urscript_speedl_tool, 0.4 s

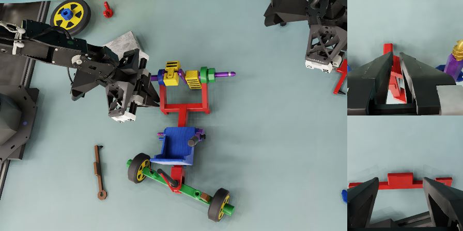R 152 673 371, 17 98 -8, 53 -2 85, 46. L -230 665 315, 39 92 -11, 17 5 98, 6. Camera 707, -25 89 37, 96 27 0

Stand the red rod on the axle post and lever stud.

speedl(in_tool([0.000, 0.000, -0.002, 0.01, -0.02, 0.00]), a=5) # right
rq_move(80) # right
speedl(in_tool([0.000, 0.000, 0.000, 0.00, 0.00, 0.00]), a=5) # left
rq_move(234) # left
